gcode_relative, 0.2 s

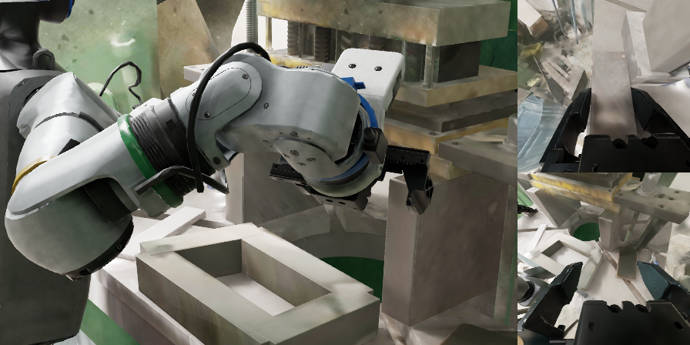R 157 -348 202, 72 38 -58, 45 -89 -2, 82. L 346 292 16, 79 -2 -62, 1 -100 4, 54. Camera -273 -755 421, 58 75 -32, 79 -61 0

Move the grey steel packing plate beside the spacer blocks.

T2 G91 G1 X1.4 Y-0.2 Z2.1 A-0.1 B-0.6 C-0.1 S64.6
